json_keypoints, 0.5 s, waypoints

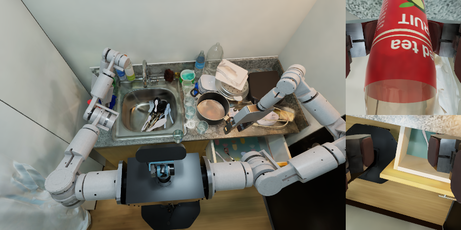R 285 -409 554, 2 18 -98, 15 -97 -17, 80. L 497 440 475, -32 38 -87, -76 -64 0, 60. Camera -114 -25 1571, 46 -3 -89, -7 -100 0
{"right": {"points": [282.8, -430.2, 671.8, 277.4, -360.1, 562.4, 292.1, -457.4, 545.0]}, "left": {"points": [535.9, 394.4, 578.6, 466.3, 414.2, 474.8, 527.7, 466.0, 474.6]}}

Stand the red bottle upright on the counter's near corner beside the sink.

{"right": {"points": [282.8, -430.1, 671.7, 277.3, -360.0, 562.4, 292.2, -457.6, 545.0]}, "left": {"points": [502.9, 433.5, 556.8, 431.0, 434.3, 452.8, 476.4, 499.8, 452.5]}}
